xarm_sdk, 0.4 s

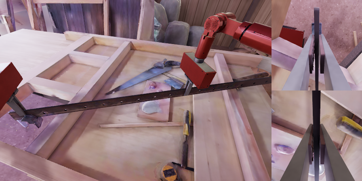R 558 -243 104, -1 3 -100, -98 -20 1, 5. L 416 436 133, -1 3 -100, 98 21 0, 5. Base. Camera 108 -2 532, 73 0 -68, 0 -100 0
right.set_servo_cartesian([558.0, -243.3, 103.6, 179.6, 1.6, -78.2])
right.set_gripper_position(49)
left.set_servo_cartesian([416.1, 436.3, 132.9, -179.7, -1.6, 101.9])
left.set_gripper_position(50)
base.move(0.0, 0.0, 0.0)

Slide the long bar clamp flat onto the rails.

right.set_servo_cartesian([558.3, -243.9, 97.4, 179.5, 1.2, -78.2])
right.set_gripper_position(0)
left.set_servo_cartesian([416.1, 436.9, 125.2, -180.1, -0.9, 101.8])
left.set_gripper_position(0)
base.move(0.0, -0.2, 0.0)
